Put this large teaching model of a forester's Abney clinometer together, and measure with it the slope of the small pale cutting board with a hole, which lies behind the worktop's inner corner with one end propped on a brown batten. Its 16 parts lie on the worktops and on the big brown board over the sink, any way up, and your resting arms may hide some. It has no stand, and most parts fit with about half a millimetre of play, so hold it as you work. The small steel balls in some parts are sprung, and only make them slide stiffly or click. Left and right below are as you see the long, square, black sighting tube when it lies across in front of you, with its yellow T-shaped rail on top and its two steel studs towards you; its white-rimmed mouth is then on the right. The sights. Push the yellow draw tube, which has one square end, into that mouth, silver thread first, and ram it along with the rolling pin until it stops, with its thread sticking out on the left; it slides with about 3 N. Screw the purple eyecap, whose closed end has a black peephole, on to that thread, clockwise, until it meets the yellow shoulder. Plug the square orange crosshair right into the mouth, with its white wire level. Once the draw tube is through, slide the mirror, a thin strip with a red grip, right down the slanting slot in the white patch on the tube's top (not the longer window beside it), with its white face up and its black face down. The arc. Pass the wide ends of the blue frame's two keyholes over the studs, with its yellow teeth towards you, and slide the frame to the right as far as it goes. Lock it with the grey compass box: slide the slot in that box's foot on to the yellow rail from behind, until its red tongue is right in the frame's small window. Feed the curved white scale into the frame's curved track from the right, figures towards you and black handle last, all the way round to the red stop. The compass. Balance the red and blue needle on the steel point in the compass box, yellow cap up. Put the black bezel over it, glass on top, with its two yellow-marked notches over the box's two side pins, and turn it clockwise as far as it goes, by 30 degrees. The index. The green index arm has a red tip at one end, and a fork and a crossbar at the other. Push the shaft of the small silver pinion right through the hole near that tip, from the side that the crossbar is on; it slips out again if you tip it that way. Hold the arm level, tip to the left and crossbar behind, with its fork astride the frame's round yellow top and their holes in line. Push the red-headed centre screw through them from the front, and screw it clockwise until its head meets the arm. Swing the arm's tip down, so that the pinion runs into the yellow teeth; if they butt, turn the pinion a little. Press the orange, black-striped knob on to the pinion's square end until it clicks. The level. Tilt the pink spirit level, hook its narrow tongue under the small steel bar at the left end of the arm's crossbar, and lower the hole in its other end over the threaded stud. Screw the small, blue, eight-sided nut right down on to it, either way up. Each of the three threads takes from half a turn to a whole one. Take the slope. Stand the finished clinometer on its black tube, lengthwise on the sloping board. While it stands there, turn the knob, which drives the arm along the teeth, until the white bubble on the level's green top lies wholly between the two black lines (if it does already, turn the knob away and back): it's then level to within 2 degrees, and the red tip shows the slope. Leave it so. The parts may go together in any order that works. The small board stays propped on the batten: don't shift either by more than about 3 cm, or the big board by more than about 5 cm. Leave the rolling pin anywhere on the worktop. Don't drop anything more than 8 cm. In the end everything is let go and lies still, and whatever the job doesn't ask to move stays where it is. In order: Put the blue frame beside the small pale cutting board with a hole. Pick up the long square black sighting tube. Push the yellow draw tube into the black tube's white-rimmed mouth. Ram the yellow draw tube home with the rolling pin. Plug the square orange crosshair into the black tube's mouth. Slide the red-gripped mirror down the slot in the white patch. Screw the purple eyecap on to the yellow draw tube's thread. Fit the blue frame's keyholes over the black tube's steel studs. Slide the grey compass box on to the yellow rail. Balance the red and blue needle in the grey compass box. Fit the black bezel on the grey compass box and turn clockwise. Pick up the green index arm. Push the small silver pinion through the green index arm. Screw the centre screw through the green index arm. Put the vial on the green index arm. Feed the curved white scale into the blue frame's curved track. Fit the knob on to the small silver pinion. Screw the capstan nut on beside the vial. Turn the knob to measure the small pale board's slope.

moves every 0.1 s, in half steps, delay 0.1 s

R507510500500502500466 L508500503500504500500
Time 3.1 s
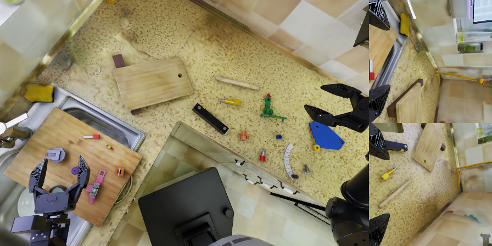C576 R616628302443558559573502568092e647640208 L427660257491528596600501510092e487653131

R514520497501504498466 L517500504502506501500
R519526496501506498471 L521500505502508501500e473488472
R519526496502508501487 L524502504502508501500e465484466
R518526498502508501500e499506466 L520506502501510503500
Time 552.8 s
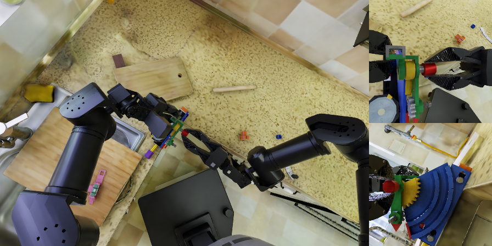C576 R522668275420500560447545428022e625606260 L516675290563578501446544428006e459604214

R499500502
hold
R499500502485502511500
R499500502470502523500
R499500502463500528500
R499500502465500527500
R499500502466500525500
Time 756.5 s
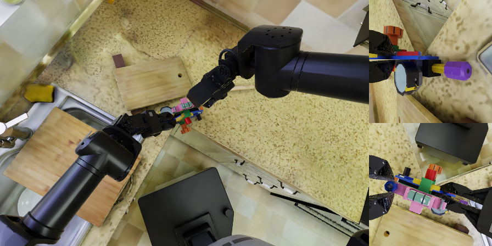C576 R536662302488599494437497577020e600550262 L515682289565571526462500593006e441606198

R500500500495534497500 L498506496
R501500503497534498500 L497506498
R501500503497534498500e499508504 L497506498
R501500503497536498500 L497504498
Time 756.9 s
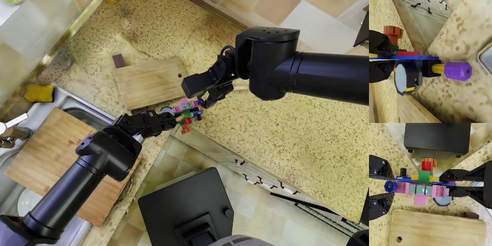C576 R536662302488599494461501592021e598549261 L515682289565571526463500593006e441606198

R499500502497536498500 L497504498
R499500502497534498500 L497506498
R499500502497534498500 L497506498
R501500503497536498500 L497504498
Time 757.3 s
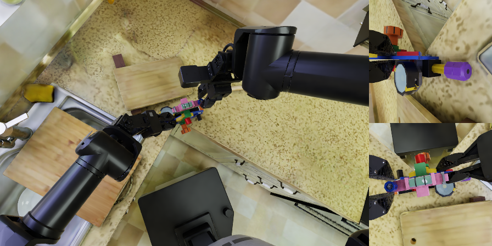C576 R536662302488599494483504598021e597550262 L515682289565571526463500593006e441606198

R502500501495536497500 L497504498
R502500501495534497500 L497506498
R501502503497534498500e497522508 L497506498
R501502503497536498500e499524509 L497504498
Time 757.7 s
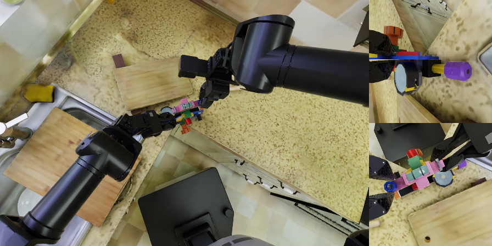C576 R536662302489599494509507599020e594552262 L515682289565571526463500593006e441606198

R499502502496536499500 L497504498
R502502501494536498500 L497506498
R502502501495536497500 L497506498
R502502501497520498500 L497504498
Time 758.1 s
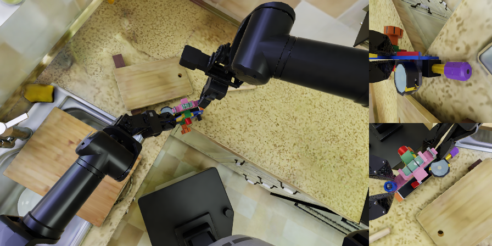C576 R536662303488599494534510593021e593555263 L515682289565571526463500593006e441606198

R500500500 L497504498
L497506498
L497506498
L497504498
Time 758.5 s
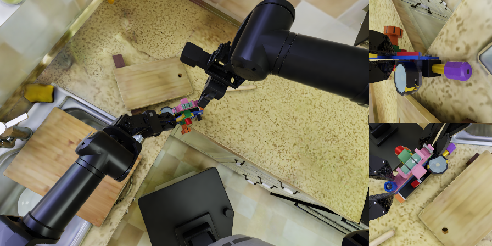C576 R536662303489599494540510591021e592556263 L515682289565571526463500593006e441606198

L497504498
L497506498
L497506498
L497504498
L497504498
L497506498
L496506499
L496504499
R502500501500500500515 L497504498
R503498499500500500515 L497506498
R504488501502500501512 L496506499
R504476505502500501505 L496504499
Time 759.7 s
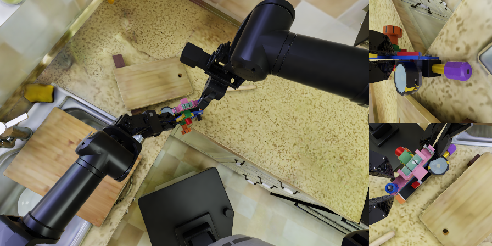C576 R536662302489599493539511591032e592556263 L515682289565571526463500593006e441606198

R503466509 L497504498
R502474508 L497506498
R503476509503502499509 L496504499
R504472508503502499508e510496500 L496502499
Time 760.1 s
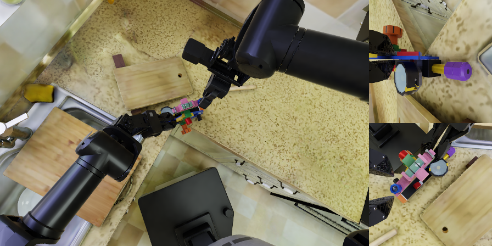C576 R537657302488599493539511591036e594554263 L515682289565571526463500593006e441606198

R504466508502500501506e510494500 L497500498
R502468508 L497498498
R504468508 L496498499
R503478509 L496498499
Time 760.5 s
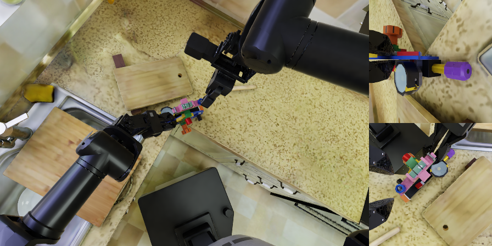C576 R538652302488599492539512591042e595552262 L515682289565571526463500593006e441605198

R503478509 L494488501
R505474506 L493480503499498502494
R507468507 L493472507501500503494
R506470509 L491466513
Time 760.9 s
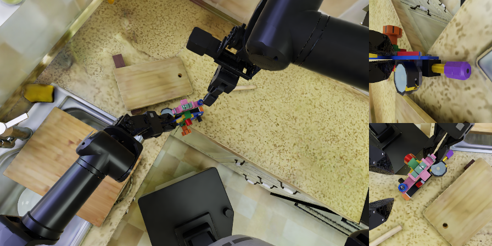C576 R538647302488599493539511591042e595550261 L515682287564573524463502593006e441605199

R506474509 L490458522503500502494
R504476508 L488452528502498504494
R505476506 L489446536505498503495
R505476506 L493442539506500502494
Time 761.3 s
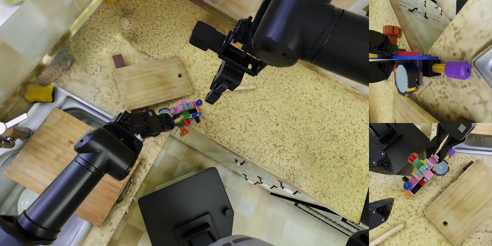C576 R539642302488599493539511591042e596547260 L513680287561576521463504593006e441602200

R505478506 L495442535507500500494
R504480508 L492446540506500502494
R505482506 L488450543506500502494
R505482506 L487450547508500503494
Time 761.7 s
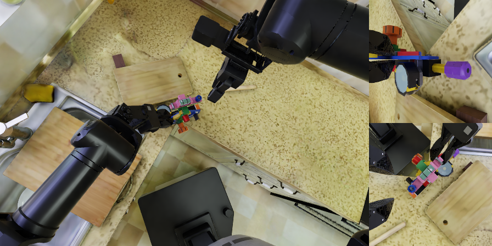C576 R540638302488599493539511591042e596545259 L511675290559578520463504593006e443598203

R505482506 L485452546506500502494
R504482508 L487454544506500502494
R504486508e496486492 L487458547506500502494
R503490507e496486492 L486462549507500500494
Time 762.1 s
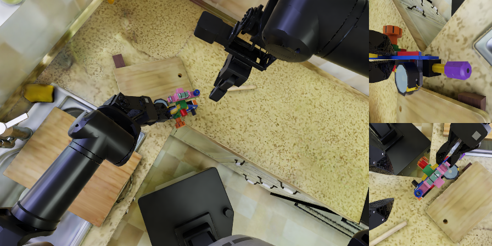C576 R540636302488599493539512591042e597544259 L508673294557580518464504593006e445596206

R504494508 L486464549507500500494
R504496505 L484464547507500500494
R502496504 L484462547507500500494
R501496506 L490464539508500498495
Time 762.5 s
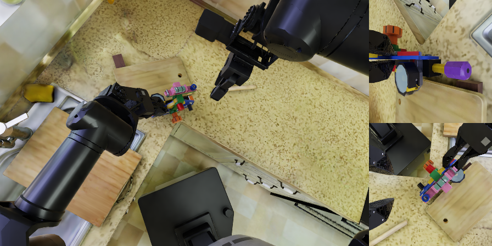C576 R541635302488599493540511591042e596543258 L505672299556581518464504593006e448595209

R503496507 L490466539508498498494
R501498506 L490468539508500498494
R503498507 L488468543508500498495
R501498506 L488468543508500496495
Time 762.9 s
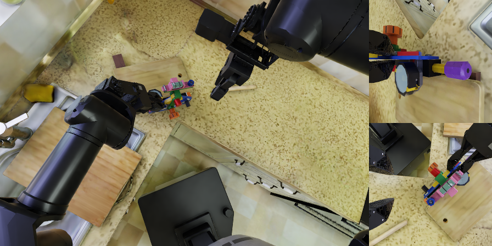C576 R541635303488599493539511591042e596542258 L502671303555581518465504593006e451595211

R501498503 L489468541507498497494
L491470538507498497495
L494470533507500497495
L497470529508500498495
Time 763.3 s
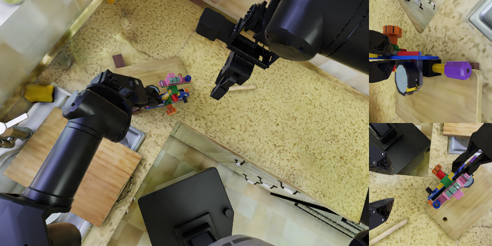C576 R541634303488599494540511591042e596542258 L500671307556581518465504593006e454595214

L496474527507498497495
L495474528507500497495
L495474528507500497495
L495474528507498497495
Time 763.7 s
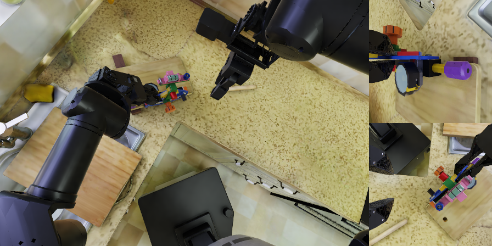C576 R541634303488599494540511591042e596542258 L499671309555581518465503593006e456595215

L497476525507498497495
L497476525507500497494
L496476524507500497495
L496476524507498497495
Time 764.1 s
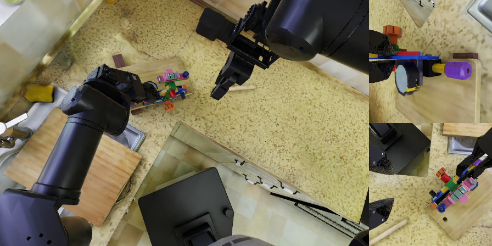C576 R541634303488599494540511591042e596542258 L498671310556581518465503593006e459596216

L496478524507498497495
L496478524507500497495
L494478523506500499495
L495478521506498499495
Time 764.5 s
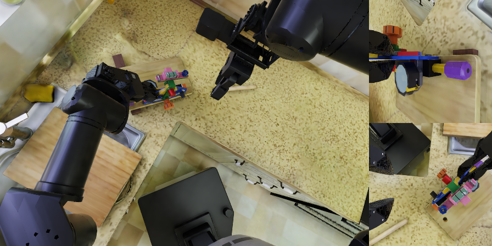C576 R541634303488599494540511591042e596542258 L497672312556581518465503594006e461596217

L495480521506498499495
L494482520507498497495
L495484518507498497495
L495486518506498499495
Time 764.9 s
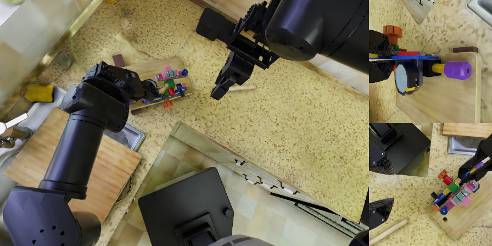C576 R541634303488599494540511591042e596542258 L497672312556581518465503594006e462597218

L495486518
L496484517
L494484515
L494482515
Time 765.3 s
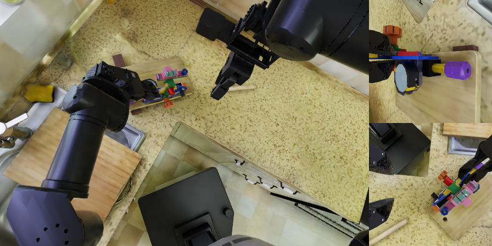C576 R541634303488599494540511591042e596542258 L497672313556581519465503594006e463597218

L495482514
L494482513
L494482513
L494484513
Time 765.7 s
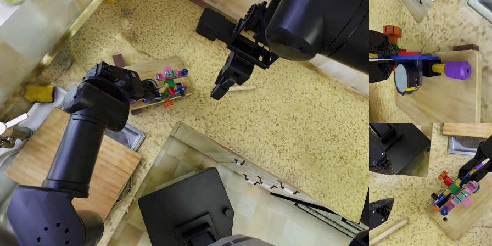C576 R541634303488599494540511591042e596542258 L497672313556581519465502594006e463597218

L498486511
L503488507
L505490503
L503494502
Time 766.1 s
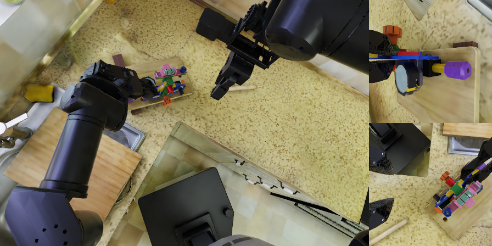C576 R541634303488599494540511591042e596542258 L496671314556580520464501593006e463597218

L502496501
hold
hold
hold
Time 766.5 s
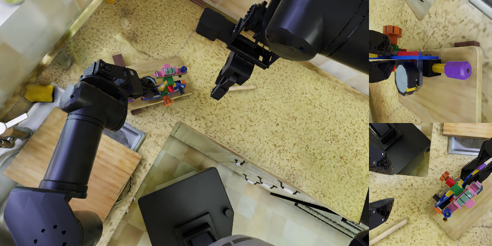C576 R541634303488599494540511591042e596542258 L496670315556580521464501593006e463596218

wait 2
L499506502
L499512502
L500516500499502502494
L503518495
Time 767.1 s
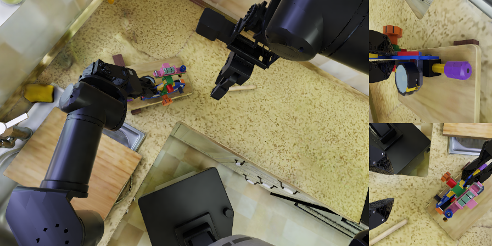C576 R541634303488599494540511591042e596542258 L496671315556580521464501593006e464597219

L504516498
L501514496
L501512496
L501510496
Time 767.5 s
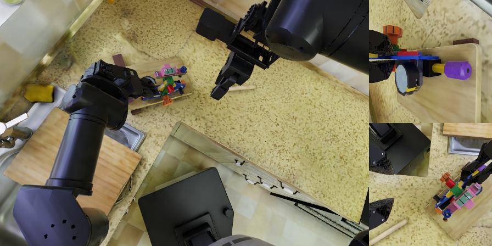C576 R541634303488599494540511591042e596542258 L496672315556580521465501594006e465598219

L498510496
L498510496
L498510496
L499510494
